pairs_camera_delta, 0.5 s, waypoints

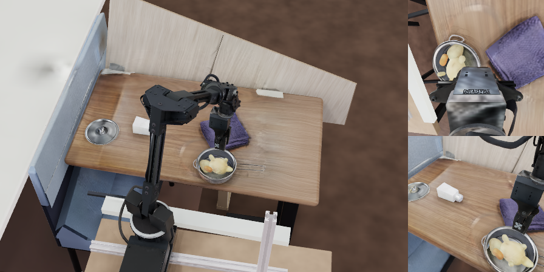R 46 19 1433, -6 76 64, 32 -60 74, 23. Camera 1176, 0 -63 -77

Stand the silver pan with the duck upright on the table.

position x=+1 y=+14 z=+14 rotation rx=+0.4 ry=+0.3 rz=+0.4 grip=-1
